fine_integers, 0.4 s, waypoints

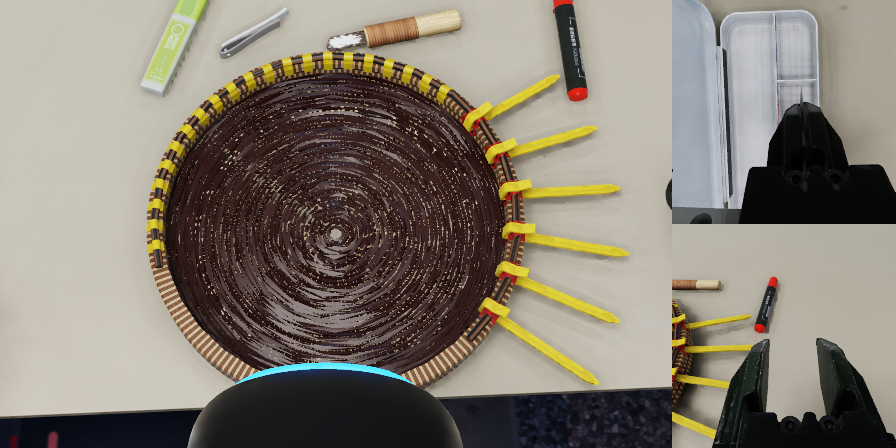R 351 -284 149, 90 23 -36, 25 -97 -1, 31. L 272 367 68, 57 -2 -82, -2 -100 1, 2. Camera -2 0 864, 36 1 -93, 1 -100 -1
35097,-28412,14861,-24540,-3018,-16890,3112,27235,36667,6763,29856,-317,9307,200

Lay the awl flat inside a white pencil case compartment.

35091,-28391,14866,-24536,-3010,-16885,3162,27174,36599,5055,29862,-322,9301,0
